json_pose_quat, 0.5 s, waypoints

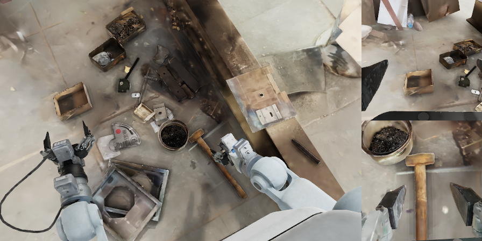R 329 -195 118, 60 11 -79, 18 -98 0, 56. L 542 220 360, 95 -13 -28, -14 -99 -2, 101. Camera 146 51 1206, 29 -15 -95, -46 -89 0
{"right": {"position": [0.329, -0.195, 0.118], "rotation": [0.028, -0.943, -0.087, -0.320], "gripper": 0.056}, "left": {"position": [0.542, 0.220, 0.360], "rotation": [0.032, 0.799, -0.064, 0.598], "gripper": 0.101}}

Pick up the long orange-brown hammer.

{"right": {"position": [0.316, -0.186, 0.046], "rotation": [0.024, -0.950, -0.087, -0.300], "gripper": 0.055}}
